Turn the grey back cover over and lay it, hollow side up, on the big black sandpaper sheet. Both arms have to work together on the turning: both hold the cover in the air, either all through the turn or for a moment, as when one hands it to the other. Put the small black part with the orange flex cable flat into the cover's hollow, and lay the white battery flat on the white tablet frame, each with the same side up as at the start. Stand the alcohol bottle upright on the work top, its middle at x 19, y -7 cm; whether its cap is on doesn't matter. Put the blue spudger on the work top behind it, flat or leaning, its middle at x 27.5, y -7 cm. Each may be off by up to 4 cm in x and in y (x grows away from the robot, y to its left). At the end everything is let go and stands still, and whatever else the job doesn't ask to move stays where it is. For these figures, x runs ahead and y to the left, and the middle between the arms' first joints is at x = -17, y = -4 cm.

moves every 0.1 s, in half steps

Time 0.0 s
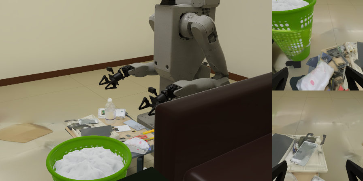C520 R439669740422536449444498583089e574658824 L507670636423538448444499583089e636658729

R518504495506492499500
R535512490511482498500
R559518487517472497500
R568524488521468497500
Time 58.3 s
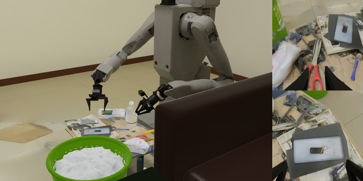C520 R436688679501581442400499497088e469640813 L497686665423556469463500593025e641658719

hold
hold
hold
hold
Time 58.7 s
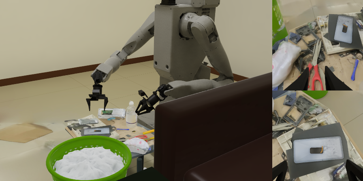C520 R436688679501581442400499497088e469640813 L497686665423556469463500593025e641658719

hold
hold
hold
hold
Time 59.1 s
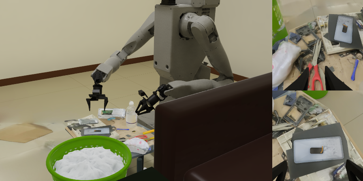C520 R436688679501581442400499497088e469640813 L497686665423556469463500593025e641658719

done
